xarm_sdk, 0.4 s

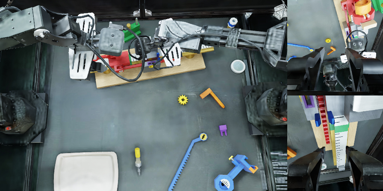R 204 -107 131, 22 -21 -95, 97 12 19, 36. L 90 108 319, 8 -40 -91, 98 -13 14, 38. Camera -171 13 885, 27 -1 -96, -3 -100 0
right.set_servo_cartesian([204.3, -106.6, 131.4, 168.5, 13.1, 94.4])
right.set_gripper_position(477)
left.set_servo_cartesian([90.1, 107.8, 319.4, 171.3, 22.3, 79.4])
left.set_gripper_position(503)

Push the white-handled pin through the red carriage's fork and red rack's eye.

right.set_servo_cartesian([210.9, -111.0, 147.7, 157.9, 13.2, 91.6])
right.set_gripper_position(606)
left.set_servo_cartesian([142.5, 105.6, 302.6, 170.5, 17.2, 78.2])
left.set_gripper_position(504)
